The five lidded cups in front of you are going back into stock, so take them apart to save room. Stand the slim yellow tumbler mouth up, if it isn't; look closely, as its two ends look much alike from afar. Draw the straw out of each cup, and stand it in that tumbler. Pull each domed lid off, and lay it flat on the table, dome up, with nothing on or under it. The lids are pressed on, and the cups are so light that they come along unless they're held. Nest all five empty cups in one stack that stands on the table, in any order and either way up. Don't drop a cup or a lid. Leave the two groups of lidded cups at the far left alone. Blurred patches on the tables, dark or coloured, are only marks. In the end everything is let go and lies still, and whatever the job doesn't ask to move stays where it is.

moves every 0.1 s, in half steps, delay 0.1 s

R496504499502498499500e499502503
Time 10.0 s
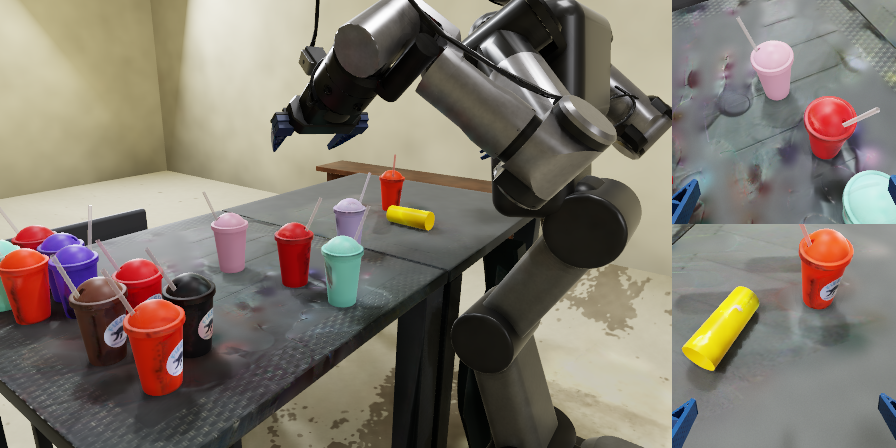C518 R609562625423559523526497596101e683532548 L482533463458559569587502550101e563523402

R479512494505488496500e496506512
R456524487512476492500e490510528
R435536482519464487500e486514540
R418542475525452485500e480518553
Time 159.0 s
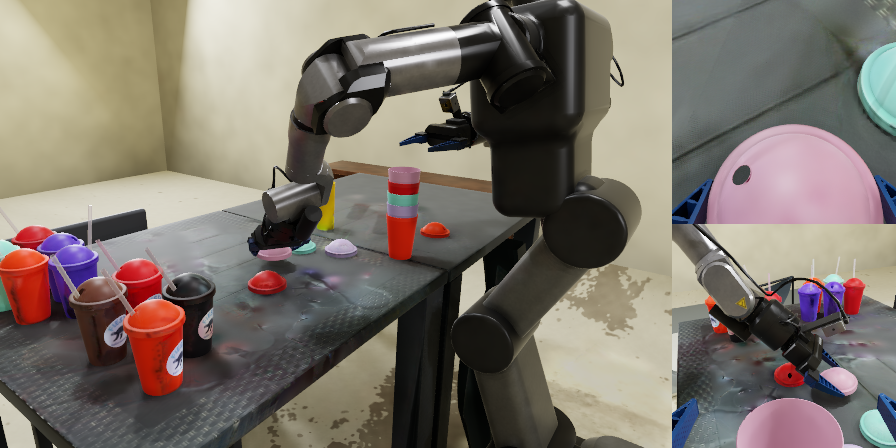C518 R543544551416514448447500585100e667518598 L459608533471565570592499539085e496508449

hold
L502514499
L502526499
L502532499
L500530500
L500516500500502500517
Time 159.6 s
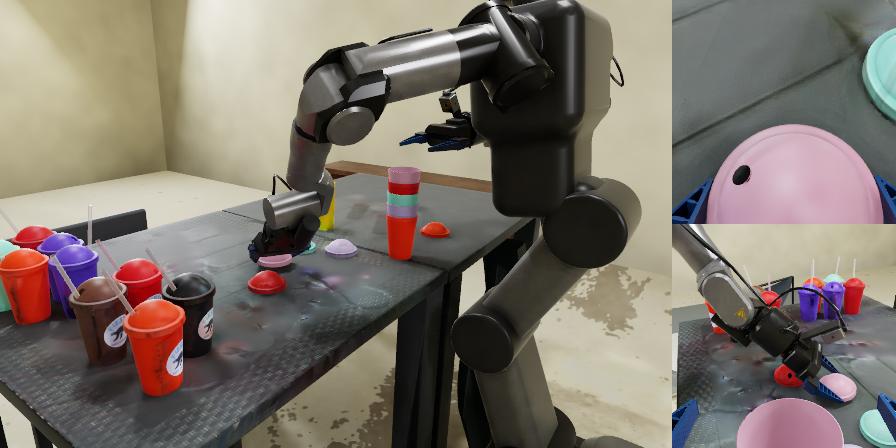C518 R543544551416514448447500585100e667518598 L459613533471565570592498539085e497511450

L502506499500502500517
L499502498498500501515
hold
hold
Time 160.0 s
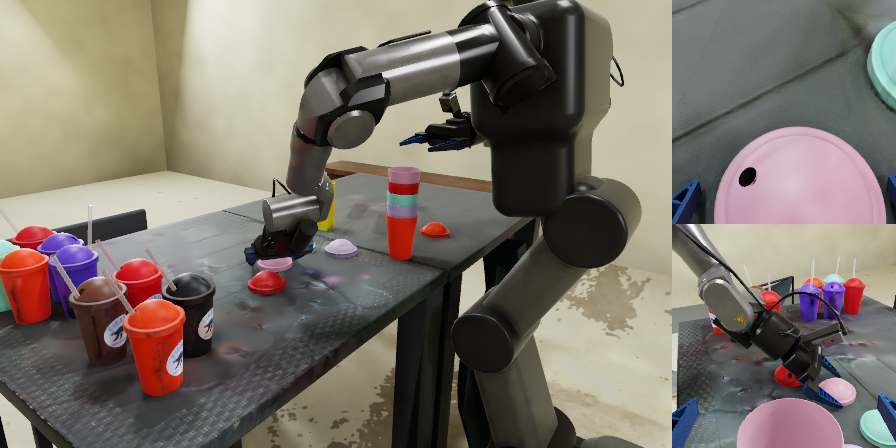C518 R543544551416514448447500585100e667518598 L459614533471565570592499539100e497512451

hold
hold
L502472499
L501442497
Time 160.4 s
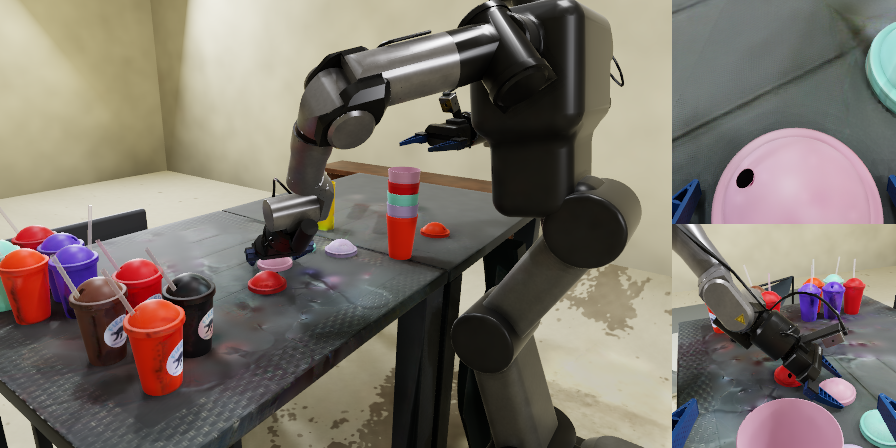C518 R543544551416514448447500585100e667518598 L459614533472566570592499538100e497511450

L492408503
L495396504
L497410503
L496428501e501446478
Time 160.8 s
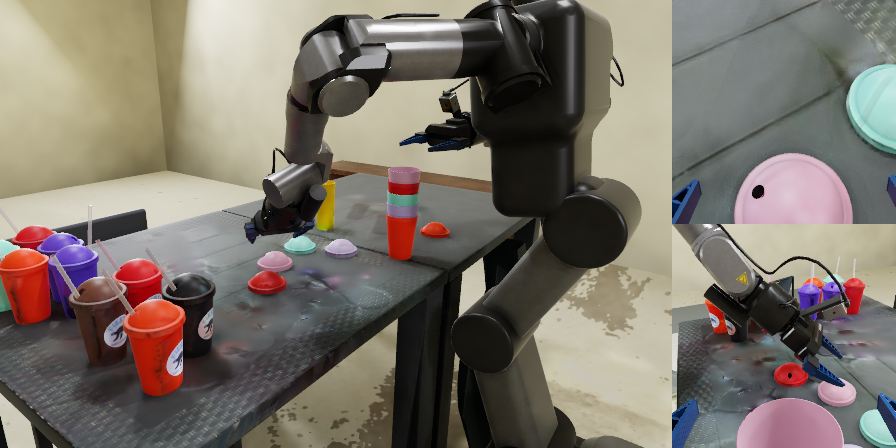C518 R543544551416514448447500585100e667518598 L459597533472565570592498539100e495498446

L497462499e503476484
L497484503
L501496502
hold
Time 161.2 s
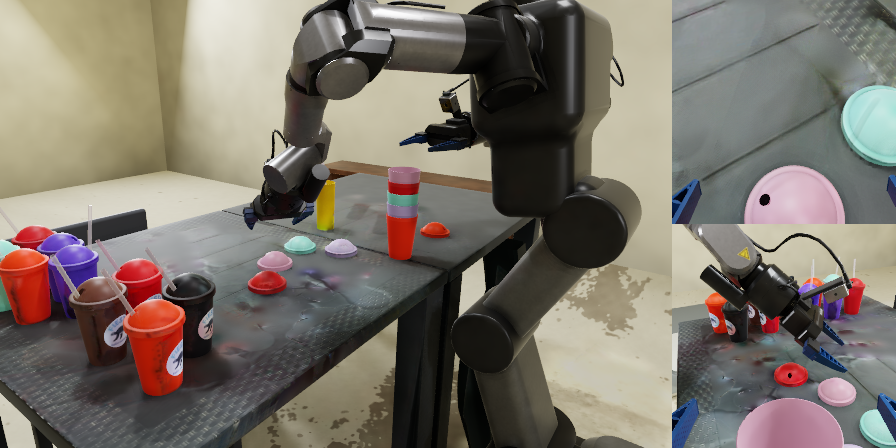C518 R543544551416514448447500585100e667518598 L459591533472565570592499539100e495493444

hold
L496498501
L496498501
hold
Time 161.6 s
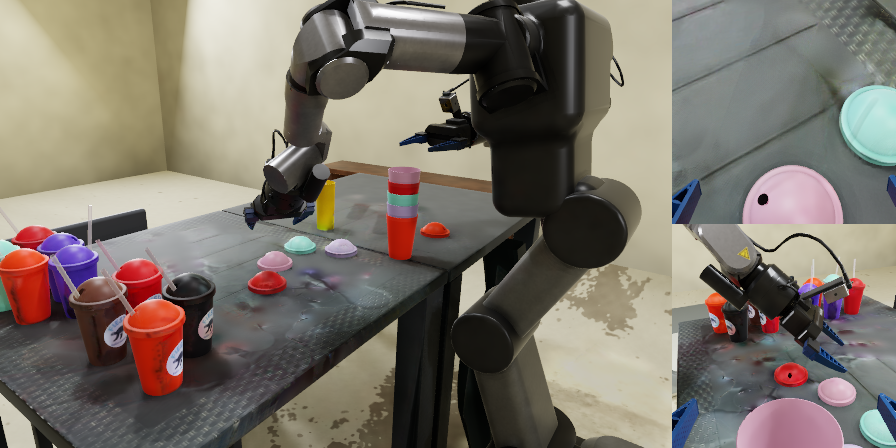C518 R543544551416514448447500585100e667518598 L459591533472565570592498539100e495492444

hold
hold
hold
hold
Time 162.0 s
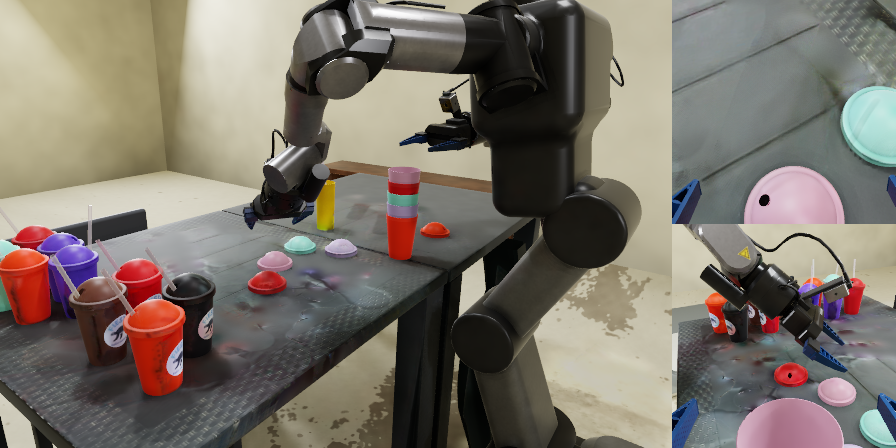C518 R543544551416514448447500585100e667518598 L459590533472565570592499539100e495492444

hold
hold
hold
hold
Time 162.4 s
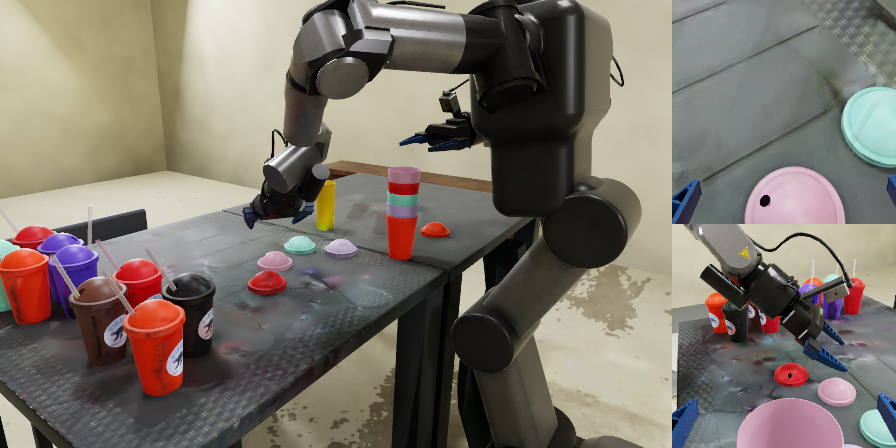C518 R543544551416514448447500585100e667518598 L459590533472565570592499539100e495492444

done
